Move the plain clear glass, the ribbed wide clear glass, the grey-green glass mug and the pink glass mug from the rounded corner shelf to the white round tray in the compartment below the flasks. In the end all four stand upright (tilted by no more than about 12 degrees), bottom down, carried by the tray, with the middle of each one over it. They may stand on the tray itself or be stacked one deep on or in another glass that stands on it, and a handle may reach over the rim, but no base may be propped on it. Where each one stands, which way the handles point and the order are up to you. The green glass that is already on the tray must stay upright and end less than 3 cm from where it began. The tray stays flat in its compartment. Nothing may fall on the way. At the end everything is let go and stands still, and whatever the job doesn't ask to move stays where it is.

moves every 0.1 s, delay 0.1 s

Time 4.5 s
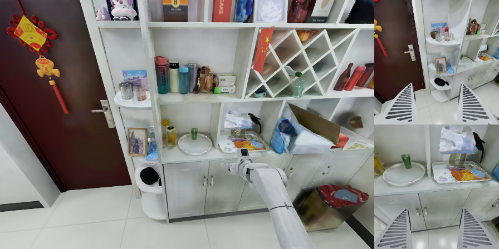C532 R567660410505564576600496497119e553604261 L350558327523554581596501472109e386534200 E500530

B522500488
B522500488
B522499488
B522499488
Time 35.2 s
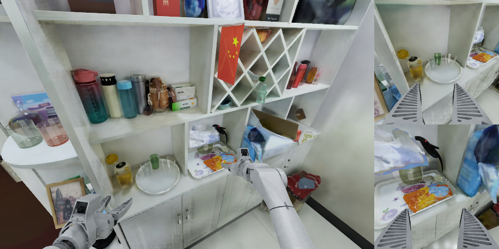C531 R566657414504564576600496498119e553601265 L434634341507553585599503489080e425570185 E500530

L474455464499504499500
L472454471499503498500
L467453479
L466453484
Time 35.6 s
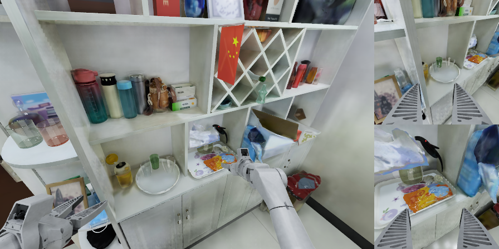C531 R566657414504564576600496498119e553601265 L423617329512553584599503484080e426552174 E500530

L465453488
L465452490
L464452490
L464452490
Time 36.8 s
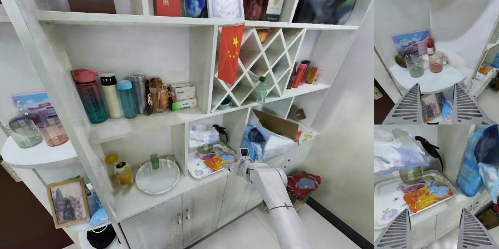C531 R566657414504564576600496498119e553601265 L365561330514554583598502482080e397527189 E500530

L460492543500504500500e467485553
L464493540500503500500
L476493530
L485496521500502500500
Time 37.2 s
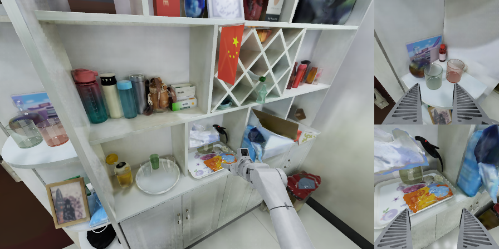C531 R566657414504564576600496498119e553601265 L348558346517553583598502479080e384521207 E500530

L494500510
L499501504
hold
hold
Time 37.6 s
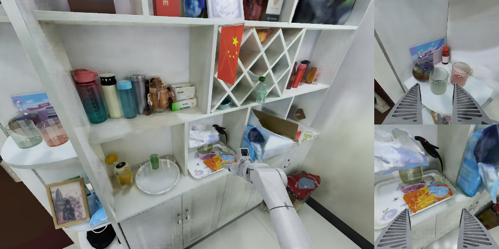C531 R566657414504564576600496498119e553601265 L345557349518553583597502478080e382518214 E500530

L501501500
L501501500
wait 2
L503505506500503500511
L504509512500506500511
L507514523500509500506
L510517531500510500500
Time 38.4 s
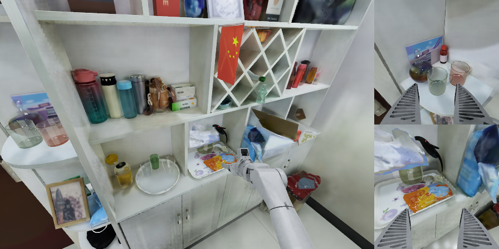C531 R566657415504564576600496498119e553601265 L346560352523554581596501472090e381518218 E500530

L511515532500507500500
L510511529501504500500
L510507524
L508505520
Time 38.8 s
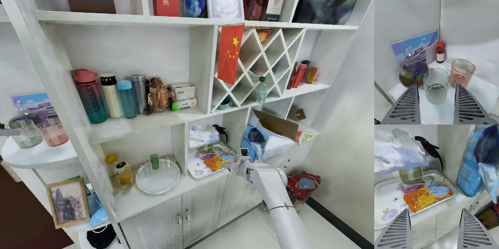C531 R566657414504564576600496498119e553601265 L350568363530555578593501464090e379516231 E500530

L505501511
L503497505
L501496502
L501496502
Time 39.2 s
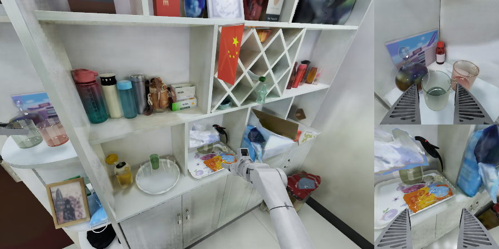C531 R566657415504564576600496498119e553601265 L351569367530555578593502463090e378516234 E500530

L501497502
L501497502
L501498501
hold
hold
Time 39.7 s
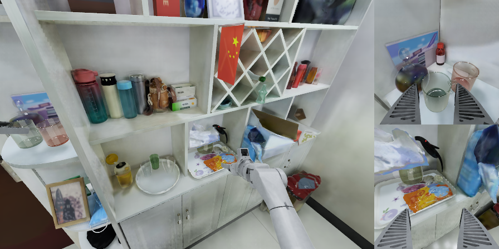C531 R566657415504564576600496498119e553601265 L352569367530554579593502463090e378516234 E500530

hold
L500499500500499500494
L500500500500499500494
L500500499500500500488
L499500499500500500488
L500500500500500500488
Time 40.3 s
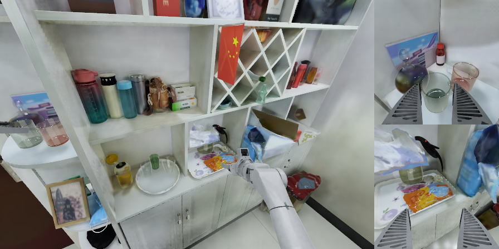C531 R566657415504564576600496498119e553601265 L352569367530554579593502464076e378517233 E500530

L500500500500500500488
L500500500500500500488
L500500500500500500494
L500500500500500500494
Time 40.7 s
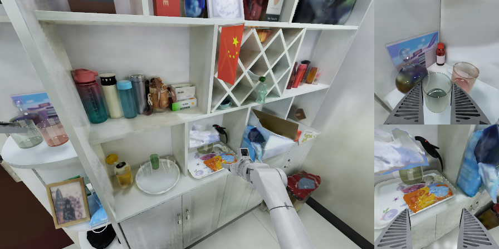C531 R566657415504564576600496498119e553601265 L352569367530554579593502464070e378517233 E500530

L499493496500500500494
L498485493500500500504
L495485488
L494488485
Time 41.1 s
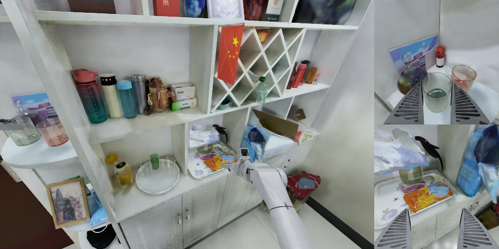C531 R566657415504564576600496498119e553601265 L351564366530553579593502464070e379516232 E500530

L495495489
L497501495
L499502498
L499502499
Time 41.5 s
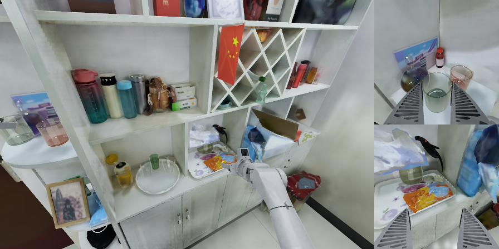C531 R566657414504564576600496498119e553601265 L350561363530553579593502464070e379516230 E500530

L499502499
L499502499
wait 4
L497498492
L494497484
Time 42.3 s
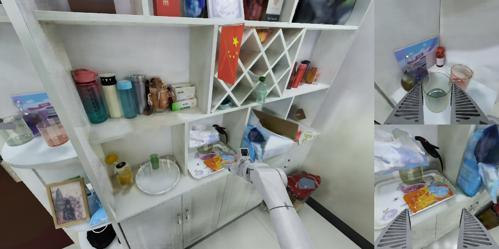C531 R566657414504564576600496498119e553601265 L350562362530553579593502464070e379516229 E500530

L499498468500498500500
L506498456500496500500
L517501446500493500500
L527503442500491499500
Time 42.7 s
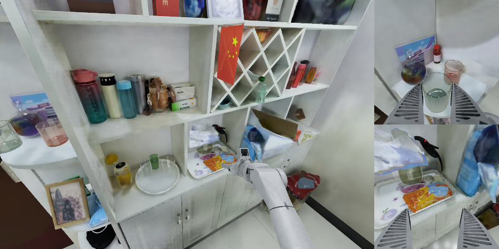C531 R566657414504564576600496498119e553601265 L352561349527554580594502467070e382519215 E500530

L534505441500490499500
L535506442500490499500
L541516452500492499500
L545527462500493499500
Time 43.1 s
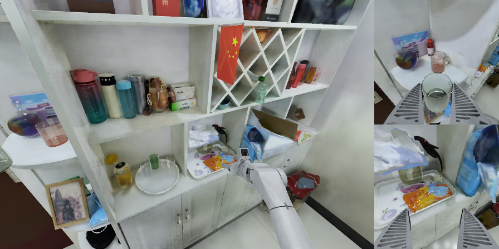C531 R566657414504564576600496498119e553601265 L365563327517554582598502479070e397527188 E500530

L548537481501496499500
L547543495
L546544504
L544543508
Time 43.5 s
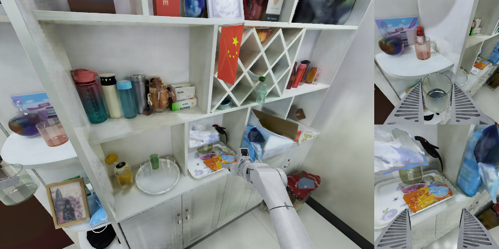C531 R566657414504564576600496498119e553601265 L385580320513555583599501483070e414539176 E500530

L544542509
L544542509
L544542509
L544542509
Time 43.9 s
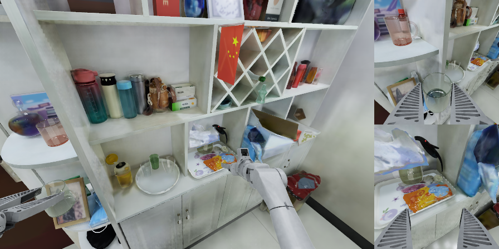C531 R566657414504564576600496498119e553601265 L401597323513555583599501483070e422546174 E500530

L543542509
L543542510
L543540514501498500500e509522506
L543539519e506528511
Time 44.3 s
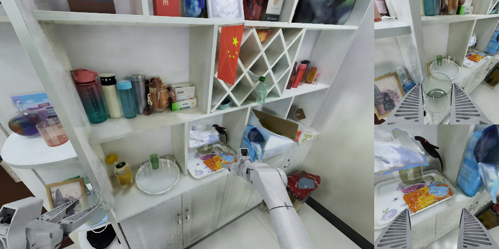C531 R566657414504564576600496498119e553601265 L422619327513554583599501484070e428554175 E500530

L541536527501498500500
L541533533501497500500
L540529541501497500500
L539526546501496500500
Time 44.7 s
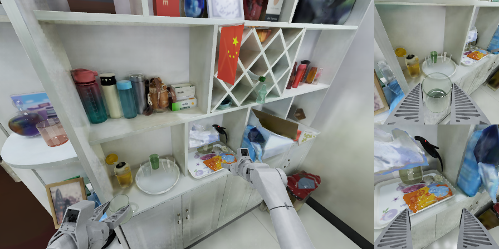C531 R566657414504564576600496498119e553601265 L437634336510555583599501487070e430566181 E500530

L536520553502495500500
L534515557502495500500
L530510561501494500500
L529507563501494500500
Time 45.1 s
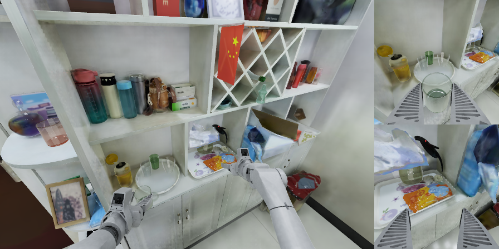C531 R566657414504564576600496498119e553601265 L454646357504555584600501494070e435588202 E500530

L528505564502494500500
L528506564502494500500
L523511560501495500500
L519516557501497499500
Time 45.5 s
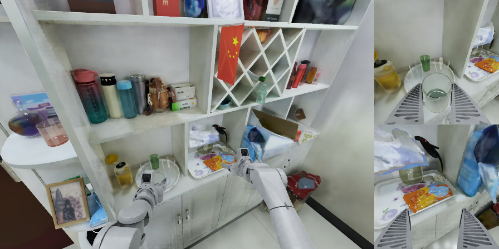C531 R566657414504564576600496498119e553601265 L464650378497554584600502502070e444600223 E500530

L512520551
L507521547502499500500
L501523540
L501524536
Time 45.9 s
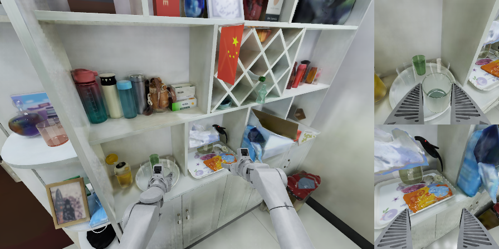C531 R566657414504564576600496498119e553601265 L468662398495555583600502505070e449603244 E500530

L501521524e492499527
L503517514e491498518
L500514507
L501512504
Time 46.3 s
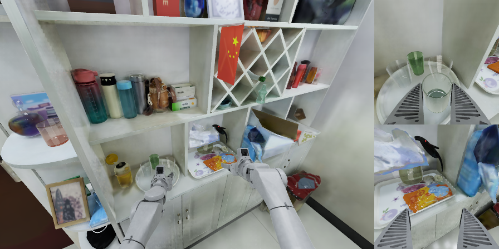C531 R566657414504564576600496498119e553601265 L468672406495555584600502505070e447603253 E500530

L502504503
L502502501
L502502499
L502501499
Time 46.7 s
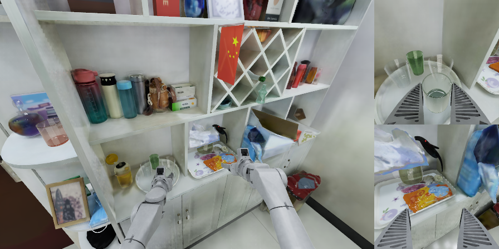C531 R566657414504564576600496498119e553601265 L468673407494553584600502505070e447603255 E500530

L502501500
L502501500
L502501499
L502501499
L502501499500500499516
L501501500500500499516
L501501500500500500510
hold
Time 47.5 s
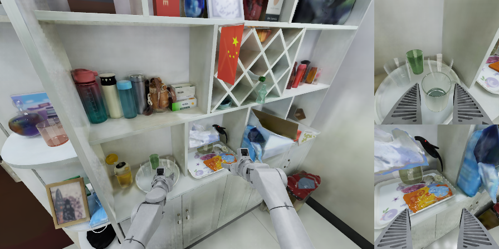C531 R566657414504564576600496498119e553601265 L468674406495554584600502505083e447603255 E500530

hold
hold
L500495493
L500491486
L500487471
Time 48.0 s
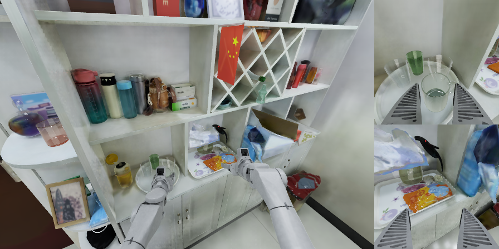C531 R566657414504564576600496498119e553601265 L469672405495553585600501505084e447603252 E500530

L499483460
L496480451
L492479447499501501500
L484480444499503501500
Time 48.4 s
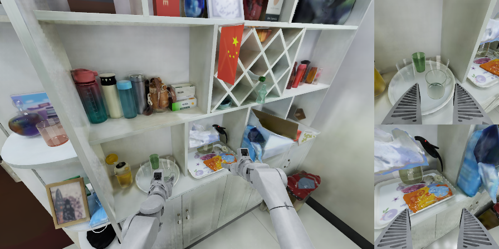C531 R566657414504564576600496498119e553601265 L469664393495553585600501505084e447603239 E500530

L478481442498505501500
L472482440498506501500
L473483440499506500500
L472482441499506500500
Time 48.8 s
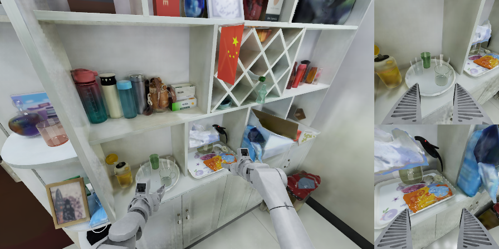C531 R566657414504564576600496498119e553601265 L460653369501553585600501498084e437595214 E500530

L471478444499506500500
L470473448499506501500
L470470450499505501500
L469466455499505500500
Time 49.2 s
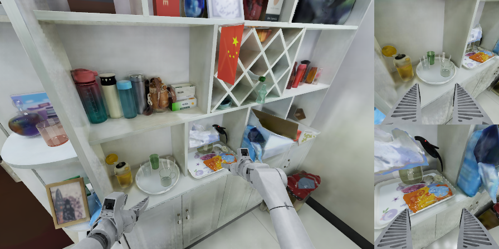C531 R566657414504564576600496498119e553601265 L447643348507553585600501491084e427579193 E500530

L468464459499504500500
L467461466499503500500
L466459470499503500500
L464456476
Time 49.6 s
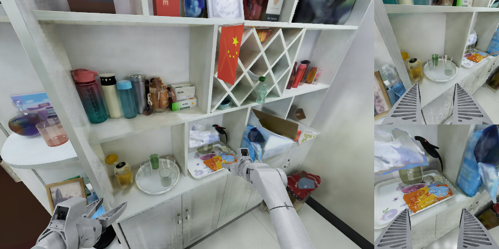C531 R566657414504564576600496498119e553601265 L432626334511553584599502485084e425559179 E500530

L464456479
L465455484
L464454487
L464453490e492483498
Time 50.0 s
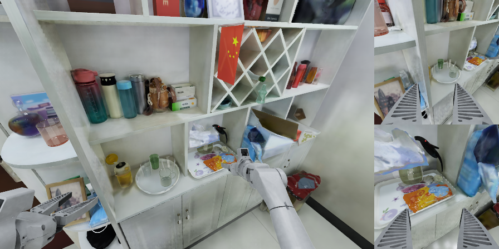C531 R566657414504564576600496498119e553601265 L416606326512553584599502485084e426547173 E500530

L465453491e487483500
L463454491
L463454492
L461455498499501499500
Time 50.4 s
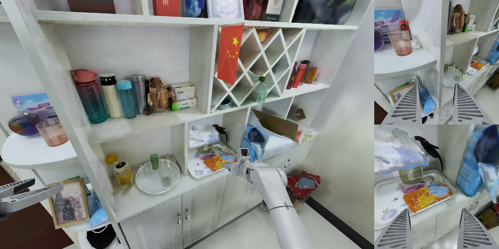C531 R566657414504564576600496498119e553601265 L403587323512553584599502485084e423541172 E500530

L460456504499502499500
L460461518499504500500
L461466530499505500500
L466473543499507500500
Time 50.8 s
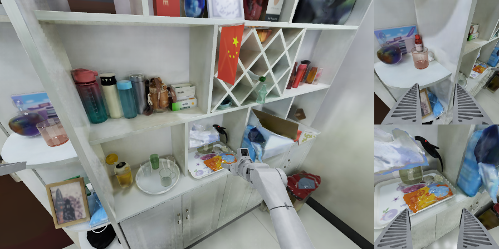C531 R566657414504564576600496498119e553601265 L384567326515553583598501482084e407531180 E500530

L470481551499508500500
L474487551500507501500e459485555
L480491548500506501500e468489552
L486492536500505501500
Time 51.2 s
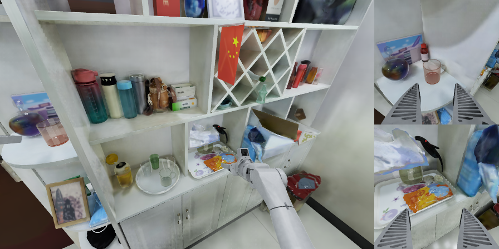C531 R566657414504564576600496498119e553601265 L371560345523554581596501473084e389523199 E500530

L491494525500504501500
L495499512
L498501504
L499502500
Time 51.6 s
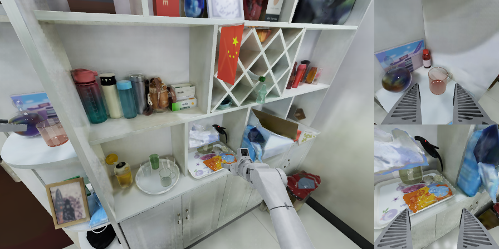C531 R566657414504564576600496498119e553601265 L368558353526553580595501469084e383520210 E500530

L498502500
L498501500
L499501500
hold
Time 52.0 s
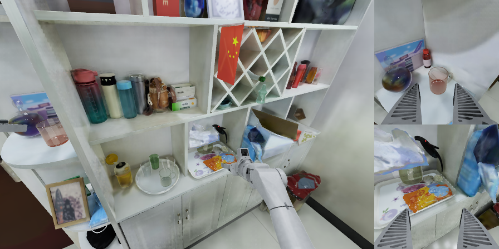C531 R566657414504564576600496498119e553601265 L368558353526554580595501469084e383520210 E500530

hold
L503504506500501500510
L506508513500503500510
L511513525500505500506
L514516532501507500500
L514514531501505500500
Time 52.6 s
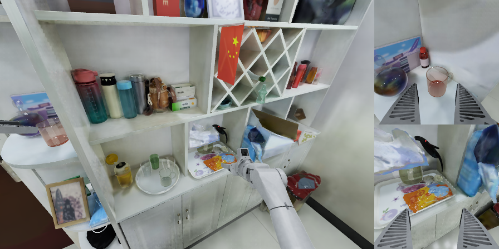C531 R566657414504564576600496498119e553601265 L371563360530554578593501464093e381520216 E500530

L512511527
L511508523
L510505519
L506501511
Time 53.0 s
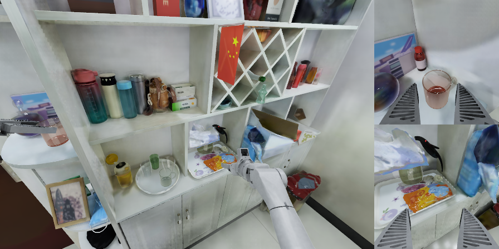C531 R566657414504564576600496498119e553601265 L375569369532554578592501461093e379519224 E500530

L503498504
L501497502
L501498501
L502498501
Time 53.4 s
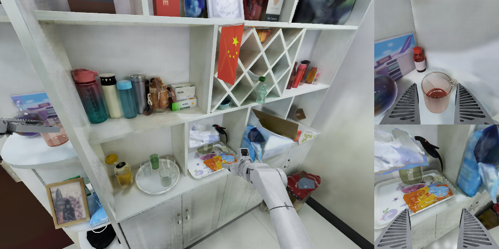C531 R566657414504564576600496498119e553601265 L376570371532554578592502461093e379519226 E500530

hold
hold
hold
L500500500500500500494
L500500500500500500494
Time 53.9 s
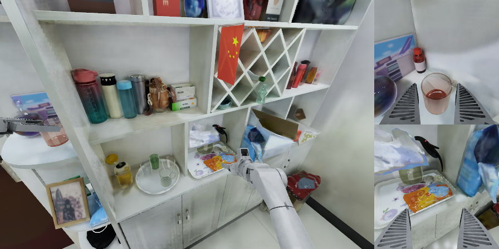C531 R566657414504564576600496498119e553601265 L376569371532554578592501461092e379519226 E500530

L500500500500500500488
L500500500500500500488
L500500500500500500488
L500500500500500500488
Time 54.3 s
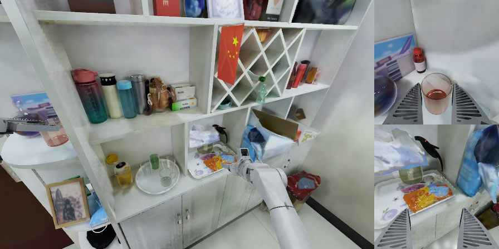C531 R566657414504564576600496498119e553601265 L376569371532554578592501461074e379519226 E500530

L500500500500500500488
L500500500500500500488
L500500500500500500494
L500500500500500500494
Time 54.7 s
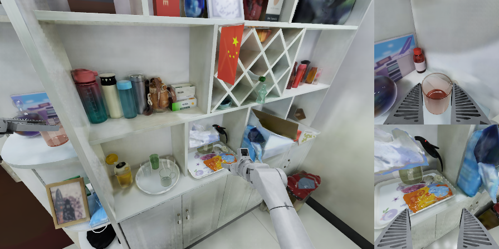C531 R566657414504564576600496498119e553601265 L376569371532554578592501461072e379519226 E500530

L498493496500500500494
L496485492500500500504
L494484487
L492489484
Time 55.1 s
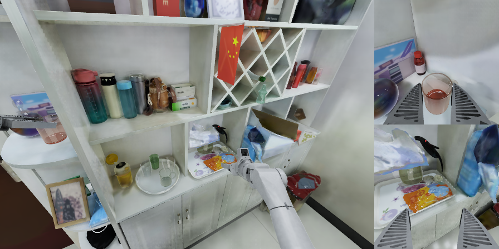C531 R566657414504564576600496498119e553601265 L376565370533553578592501461072e379519224 E500530

L493496489
L496501496
L498502498
L498502499
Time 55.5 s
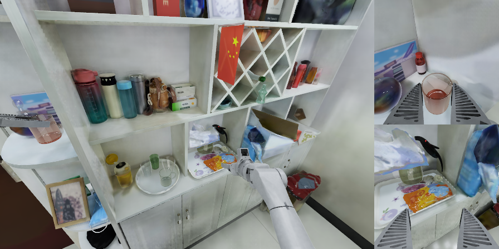C531 R566657414504564576600496498119e553601265 L374562367533553578592501461072e380519222 E500530

L497502499
L497502499
L498501499
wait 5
L497499492
L494498484
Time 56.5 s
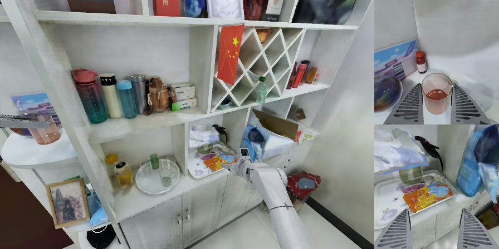C531 R566657414504564576600496498119e553601265 L374563366532554578592501461072e380519221 E500530

L499498469500498500500
L506499457500496500500
L518502447500492499500
L529502443500489499500
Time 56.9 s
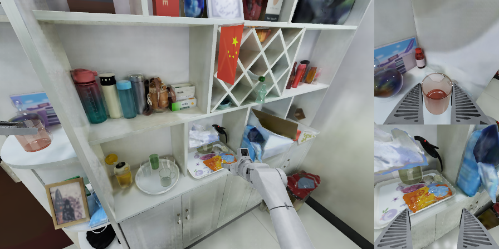C531 R566657414504564576600496498119e553601265 L375562353529554579593502464072e385522208 E500530

L535505442500489499500
L536508443500489499500e552539443
L539521454500491499500e554543454
L542532465501492499500
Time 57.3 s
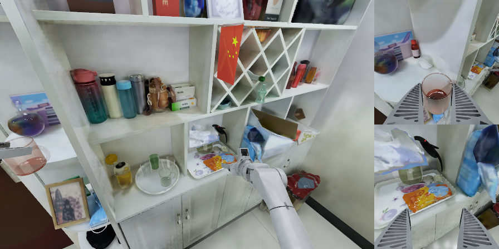C531 R566657414504564576600496498119e553601265 L388565331517554582598502479072e402533185 E500530

L542543482501495499500
L540550495
L536550504
L536549506
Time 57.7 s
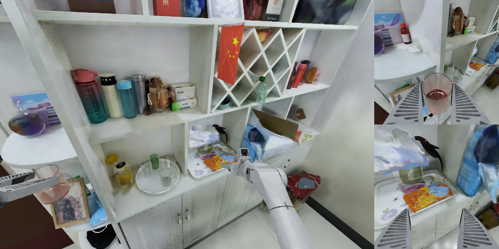C531 R566657414504564576600496498119e553601265 L403582324513555583599501484072e419545175 E500530

L535548506
L535549505
L534549507
L533549509
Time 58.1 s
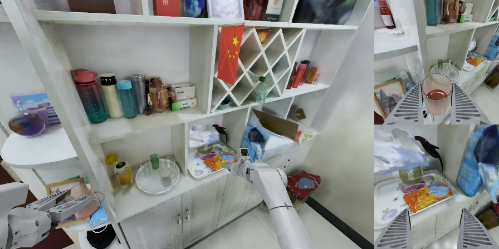C531 R566657414504564576600496498119e553601265 L420607327513554583599501484072e428552174 E500530

L530549516501498500500
L530549522501497500500
L526544535501496500500
L522539544501495500500
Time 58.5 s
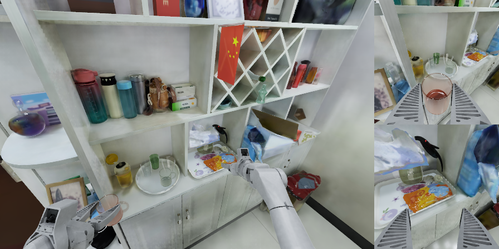C531 R566657414504564576600496498119e553601265 L432629333510555583599501488072e428562179 E500530

L516532554502494500500
L511527560502493500500
L505519566502492501500
L502513569502491500500
